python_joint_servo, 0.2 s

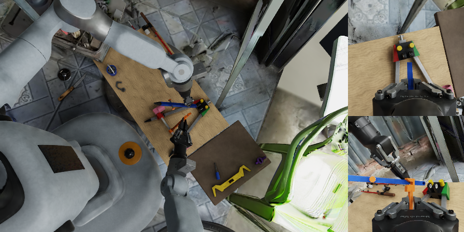R joints -20 47 -81 87 88 33 1, 453 -19 263, 64 69 -34, 52 -72 -46, 9. L joints -11 -65 78 -75 -140 39 -37, 506 23 271, 3 -24 -97, -24 -94 22, 12. Camera 279 -181 1424, 13 17 -98, 81 -58 0
right.servo_j([-0.349, 0.814, -1.407, 1.519, 1.537, 0.570, 0.013])
right.gripper.move(0.009)
left.servo_j([-0.189, -1.143, 1.359, -1.305, -2.451, 0.686, -0.646])
left.gripper.move(0.012)

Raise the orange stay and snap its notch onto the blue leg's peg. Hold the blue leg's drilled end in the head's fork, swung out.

right.servo_j([-0.391, 0.803, -1.344, 1.520, 1.504, 0.537, 0.009])
right.gripper.move(0.000)
left.servo_j([-0.213, -1.167, 1.407, -1.285, -2.477, 0.661, -0.622])
left.gripper.move(0.000)
